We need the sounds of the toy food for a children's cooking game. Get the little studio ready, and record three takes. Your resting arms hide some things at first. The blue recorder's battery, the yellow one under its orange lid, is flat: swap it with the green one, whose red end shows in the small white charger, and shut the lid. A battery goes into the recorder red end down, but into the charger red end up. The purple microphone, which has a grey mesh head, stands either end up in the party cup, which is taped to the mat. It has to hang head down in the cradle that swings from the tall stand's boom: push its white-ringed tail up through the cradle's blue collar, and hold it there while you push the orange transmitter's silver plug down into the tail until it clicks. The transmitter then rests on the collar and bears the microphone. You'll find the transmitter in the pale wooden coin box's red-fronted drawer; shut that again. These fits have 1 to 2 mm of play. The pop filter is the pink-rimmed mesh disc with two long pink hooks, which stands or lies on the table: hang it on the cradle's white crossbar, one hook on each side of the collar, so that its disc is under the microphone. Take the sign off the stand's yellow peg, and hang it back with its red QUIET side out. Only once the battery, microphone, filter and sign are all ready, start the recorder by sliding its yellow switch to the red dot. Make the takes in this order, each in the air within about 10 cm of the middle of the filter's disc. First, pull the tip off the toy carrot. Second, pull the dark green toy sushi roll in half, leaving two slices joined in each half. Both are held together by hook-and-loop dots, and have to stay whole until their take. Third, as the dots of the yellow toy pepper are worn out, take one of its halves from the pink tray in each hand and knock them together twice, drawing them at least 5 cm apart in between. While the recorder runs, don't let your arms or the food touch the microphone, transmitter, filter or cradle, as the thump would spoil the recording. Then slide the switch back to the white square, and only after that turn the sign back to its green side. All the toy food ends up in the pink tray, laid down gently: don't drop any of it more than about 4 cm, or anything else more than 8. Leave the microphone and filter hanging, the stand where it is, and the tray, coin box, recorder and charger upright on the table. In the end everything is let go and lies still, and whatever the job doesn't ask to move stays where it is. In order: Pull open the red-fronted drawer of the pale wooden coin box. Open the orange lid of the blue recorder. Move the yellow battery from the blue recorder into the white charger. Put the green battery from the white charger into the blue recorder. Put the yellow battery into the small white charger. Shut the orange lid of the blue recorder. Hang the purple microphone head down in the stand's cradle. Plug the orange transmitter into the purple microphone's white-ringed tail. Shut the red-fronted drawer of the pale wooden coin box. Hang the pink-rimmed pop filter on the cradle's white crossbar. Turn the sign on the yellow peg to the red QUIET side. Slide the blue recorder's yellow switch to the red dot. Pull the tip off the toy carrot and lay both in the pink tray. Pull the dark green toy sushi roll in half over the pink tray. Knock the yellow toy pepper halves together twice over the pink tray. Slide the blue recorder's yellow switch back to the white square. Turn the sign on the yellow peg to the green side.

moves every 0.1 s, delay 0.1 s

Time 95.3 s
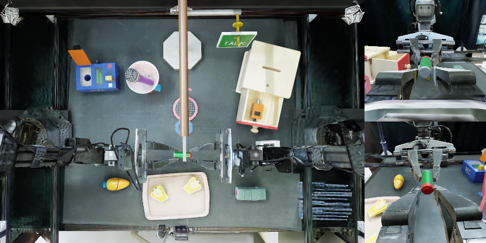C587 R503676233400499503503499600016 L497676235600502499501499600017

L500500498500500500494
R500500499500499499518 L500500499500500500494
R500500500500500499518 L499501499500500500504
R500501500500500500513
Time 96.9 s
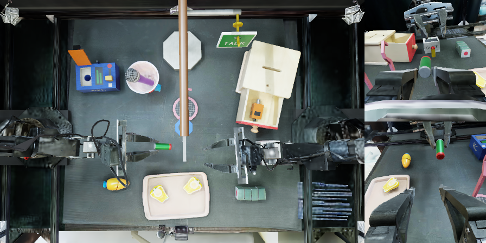C587 R514676232403525495497507600033 L482676242597526499504489599017

R529505499498497484500 L469504532506496514500
R527505499498497484500 L469505534506495514500
R524503500499498485500 L469505533507495514500
R522501500499498486500 L470505532506495514500
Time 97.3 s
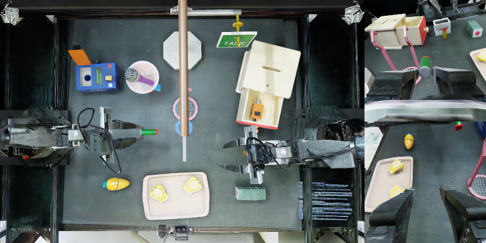C587 R524677231410542491495511599033 L472677252591540506502481598017

R521502499500498485500 L471502533505494514500
R521505500501498483500 L471499534505493515500
R518506500501499485500 L477497530504493513500
R517507500501500484500 L477497530504493514500
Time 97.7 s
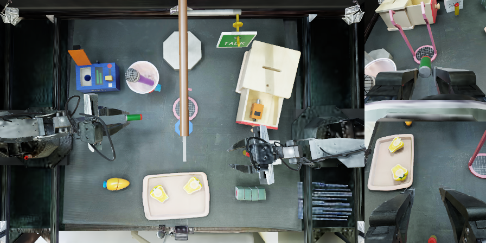C587 R532679231419558488495512599033 L461677263583554513501475597017

R517508500502499482500 L474499530505494516500
R513506499502498485500 L478500526503495514500
R514508499502499484500 L478502526501494516500
R515510499503499481500 L475504527499493519500
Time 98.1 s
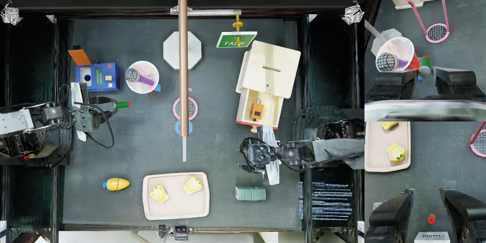C587 R538682231432573489496512599033 L453678271571567521501470595017

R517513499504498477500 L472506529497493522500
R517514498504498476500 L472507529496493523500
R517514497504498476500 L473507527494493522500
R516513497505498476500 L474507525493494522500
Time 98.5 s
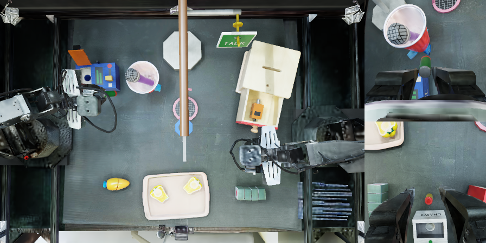C587 R543686231454588492498508600033 L443681280550584523502473596017

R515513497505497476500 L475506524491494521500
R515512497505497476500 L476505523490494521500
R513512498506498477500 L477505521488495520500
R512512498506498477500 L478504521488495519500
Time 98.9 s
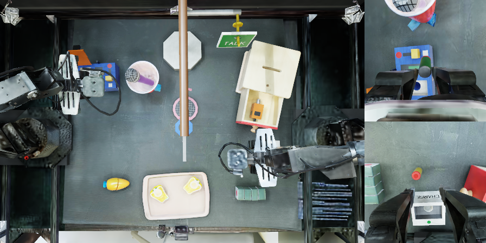C587 R549691231481598497498503600033 L434683287525595515502484599017

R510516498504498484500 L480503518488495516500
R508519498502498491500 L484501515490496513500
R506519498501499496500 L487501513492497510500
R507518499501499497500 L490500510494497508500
